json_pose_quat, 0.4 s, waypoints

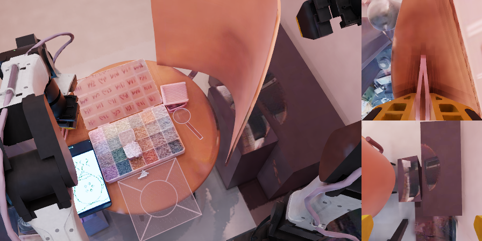R 275 -353 301, 45 1 -89, -3 -100 -3, 94. L 421 161 12, -1 1 -100, -39 -92 0, 11. Camera -24 55 785, 41 -17 -90, -39 -92 0
{"right": {"position": [0.275, -0.353, 0.301], "rotation": [0.009, -0.972, 0.018, -0.232], "gripper": 0.094}, "left": {"position": [0.421, 0.161, 0.012], "rotation": [0.001, -0.980, 0.201, 0.007], "gripper": 0.011}}

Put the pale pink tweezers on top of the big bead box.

{"left": {"position": [0.419, 0.160, 0.052], "rotation": [0.001, -0.980, 0.197, 0.001], "gripper": 0.001}}
